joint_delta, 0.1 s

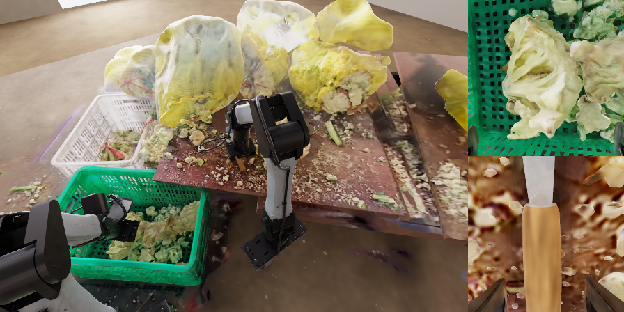R joints -14 107 65 -49 0 2, 310 -308 351, 0 -1 -100, -27 -96 1, 53. L joints -8 108 39 2 0 31, 340 181 279, 40 -5 -92, -59 -78 -21, 88. Camera -111 7 1042, 52 -35 -78, -55 -83 1

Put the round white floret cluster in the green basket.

R500500500500498500501 L499496500493500500501
